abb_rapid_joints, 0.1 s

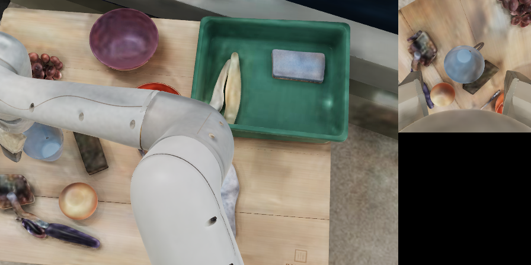R joints 26 56 60 59 -43 84 8, 566 318 144, 0 0 -100, 91 -42 0, 124. Camera 217 -39 1242, 32 2 -95, 8 -100 0
MoveAbsJ [26.2,55.7,59.7,59.0,-42.8,83.9,8.5], vmax, fine, tool0;
g_MoveTo 123.9;

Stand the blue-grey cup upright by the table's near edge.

MoveAbsJ [26.2,55.8,59.6,59.2,-43.0,83.8,8.6], vmax, fine, tool0;
